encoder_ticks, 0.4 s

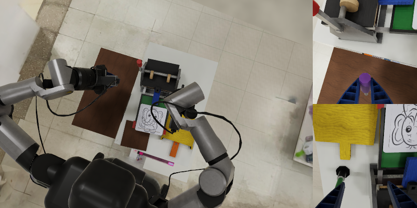R joints -121 -58 94 -86 65 -80 -50, 438 -123 176, 8 2 -100, -20 98 0, 60. L joints -76 92 -56 -117 -78 -55 -66, 427 176 170, 40 -43 -81, -89 -38 -23, 14. Camera 228 -119 1245, 16 8 -98, 41 -91 0
672,1386,3114,1072,2793,1135,1482,60,1185,3097,1408,719,1159,1420,1300,14

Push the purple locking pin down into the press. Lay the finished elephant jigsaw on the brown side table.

674,1385,3115,1068,2794,1138,1485,60,1224,3055,1407,718,1147,1536,1252,0
